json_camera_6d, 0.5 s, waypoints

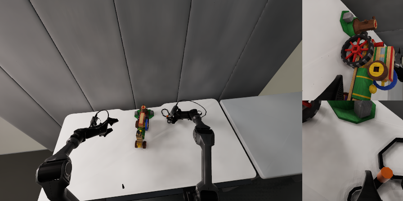R 146 128 1171, -70 11 71, 47 -67 57, 39. L -243 159 934, 60 -12 79, 49 -72 -49, 90. Camera 1007, -3 -65 -76
{"right": {"position": [0.146, 0.128, 1.171], "rotation": [-0.543, -0.729, -0.417, 0.468, -0.675, 0.570], "gripper": 0.039}, "left": {"position": [-0.243, 0.159, 0.934], "rotation": [-0.624, -0.687, 0.371, 0.495, -0.716, -0.493], "gripper": 0.090}}

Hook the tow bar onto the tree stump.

{"right": {"position": [0.135, 0.128, 1.181], "rotation": [-0.542, -0.733, -0.411, 0.481, -0.671, 0.564], "gripper": 0.038}, "left": {"position": [-0.243, 0.159, 0.934], "rotation": [-0.624, -0.687, 0.371, 0.495, -0.716, -0.493], "gripper": 0.091}}
